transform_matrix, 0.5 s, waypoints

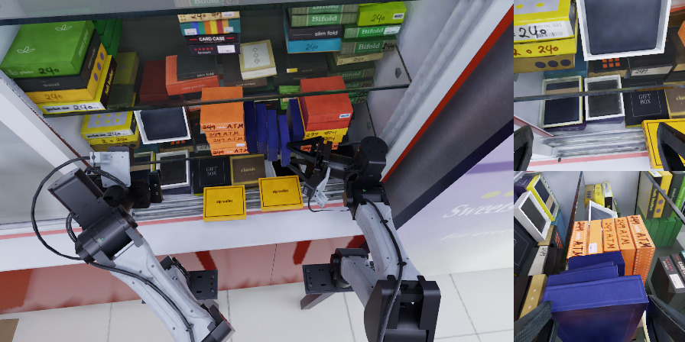R 243 -86 288, 34 94 -1, 6 -1 100, 67. L 194 277 314, 85 1 -53, 0 -100 -2, 97. Camera -147 15 896, 50 -2 -87, -5 -100 -1
right matrix: -0.938 0.060 0.342 0.243 0.343 -0.006 0.939 -0.086 0.058 0.998 -0.015 0.288; gripper: 0.067
left matrix: 0.531 -0.004 0.847 0.194 -0.021 -1.000 0.008 0.277 0.847 -0.022 -0.531 0.314; gripper: 0.097

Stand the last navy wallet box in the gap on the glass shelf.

right matrix: -0.938 0.013 0.346 0.267 0.346 -0.002 0.938 -0.084 0.013 1.000 -0.002 0.277; gripper: 0.057
left matrix: 0.532 -0.004 0.847 0.194 -0.019 -1.000 0.008 0.277 0.847 -0.020 -0.532 0.314; gripper: 0.098
